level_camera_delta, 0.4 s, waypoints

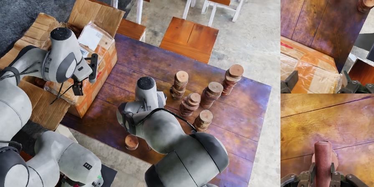R 22 1211 511, 1 100 1, 81 0 -58, 32. L -258 1006 572, 0 100 -1, -1 -1 -100, 88. Camera 1269, 0 88 47, 100 0 0

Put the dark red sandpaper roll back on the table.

R499493496498501502468 L500500500500500500499
